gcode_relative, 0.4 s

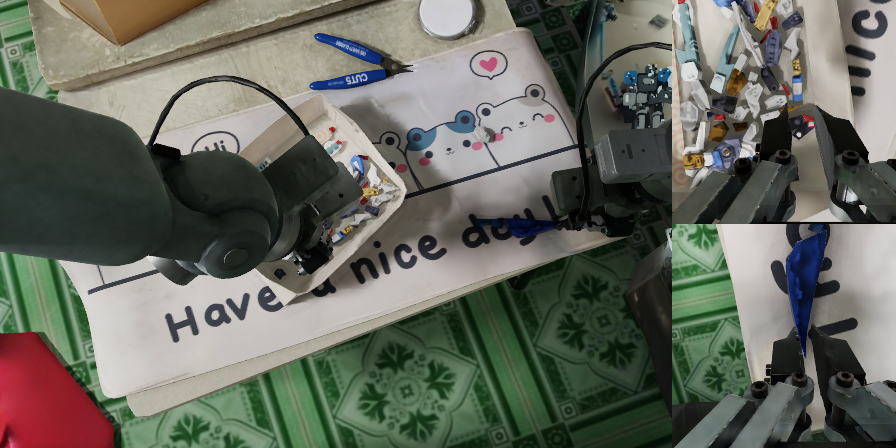R 440 -264 18, 1 29 -96, 99 15 6, 9. L 405 11 62, 22 -26 -94, -81 -59 -3, 16. Camera 131 -9 980, 30 1 -95, 2 -100 0

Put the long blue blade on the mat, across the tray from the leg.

T1 G91 G1 X0.5 Y-1.0 Z0.0 A0.1 B0.0 C0.4 S23.7
T2 G91 G1 X5.8 Y-7.1 Z-21.6 A0.0 B0.0 C0.0 S15.3
